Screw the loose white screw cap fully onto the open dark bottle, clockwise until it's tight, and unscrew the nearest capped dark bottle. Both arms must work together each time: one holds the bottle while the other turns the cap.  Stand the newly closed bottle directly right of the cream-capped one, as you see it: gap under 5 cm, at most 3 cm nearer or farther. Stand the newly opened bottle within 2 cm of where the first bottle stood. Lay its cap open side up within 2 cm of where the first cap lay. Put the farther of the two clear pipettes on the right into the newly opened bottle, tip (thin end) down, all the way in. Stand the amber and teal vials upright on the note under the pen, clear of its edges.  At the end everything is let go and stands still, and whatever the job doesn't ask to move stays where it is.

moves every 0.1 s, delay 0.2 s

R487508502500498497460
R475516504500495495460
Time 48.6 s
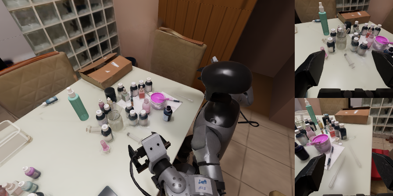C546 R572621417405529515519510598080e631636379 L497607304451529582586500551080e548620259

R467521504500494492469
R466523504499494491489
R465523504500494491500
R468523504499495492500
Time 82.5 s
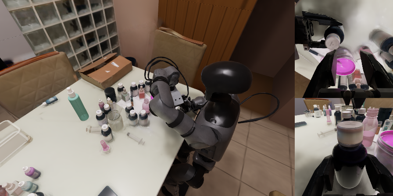C546 R531648367406521474474503597048e621645383 L521632367499600501409499459039e513586325

R525490519498500503490 L478497495500485500500
R518489528500502503490 L478498495500486500500e503494494
R513489534500502503490 L478499495499486500500e504493496
R513492540500503501490 L476500494499485500500
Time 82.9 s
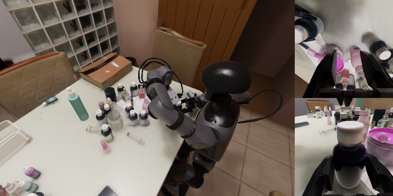C546 R539645373405518473473503596048e629635383 L515631365499600500416499446039e512585323

R506493543499503501490 L477502493499484499500
R500493545499503501490 L477501493500484500500
R496493546499503501490 L476501493500484500500
R498495532499503501490 L483501495499489500500e502497500
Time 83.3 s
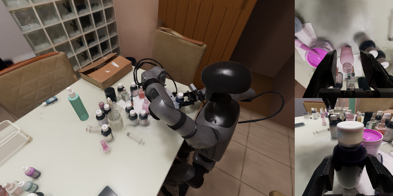C546 R542643386405518475475503597048e630631385 L508630364499600500426500433039e513584322

R492496531499504501490 L483501495499489500500e503497501
R486497534499504500490 L481501494499487500500
R481498541499504500490 L477502492500485499500
R481502542497505498490 L476501492500484500500
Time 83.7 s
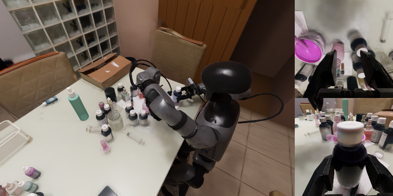C546 R538641397404516478477501597048e626631390 L503630362499600499435499424039e513584321

R480502541497505498490 L475502491499484500500
R480502540498505498490 L477501492499484500500
R480503540498506499490 L484501494500489500500
R480502542499506499490 L491500496500494500500
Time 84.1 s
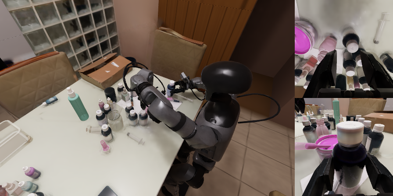C546 R531641409403516481481503598048e618634397 L496631360500600499448499414039e511585320

R480502542499506499490 L495501497499497500500
R480503543500507498490 L496501497
R480504543499508499490 L497502498
R482504539500507499490 L498502498
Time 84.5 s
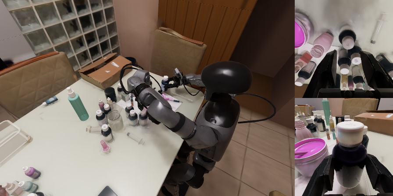C546 R523642421402517485486504599048e608636403 L494630359500600500452500412039e511586320

R482504538500507499490 L498501498
R482502535500507500490 L498501499
R484500530500506501490
R487501525501505501490
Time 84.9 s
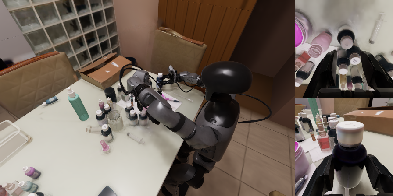C546 R515645432402518492492505600048e597637406 L493631359500600499453499412039e511586320

R489501521501504501490
R490500518501504501490
R494498514501503501490
R496498509
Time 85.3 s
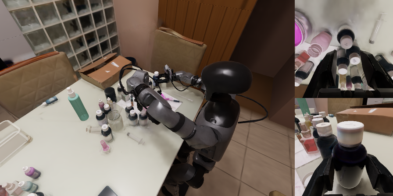C546 R511648438402519496497505600048e590638406 L493631359500600499453499412039e511586320

R498498506
R497498504
R498498505
R498501504
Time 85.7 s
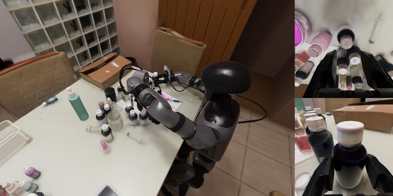C546 R510650440402519497498504600048e587638406 L493631359500600499453499412039e511586320

R499503504
R499504504
R499504503
R500503503
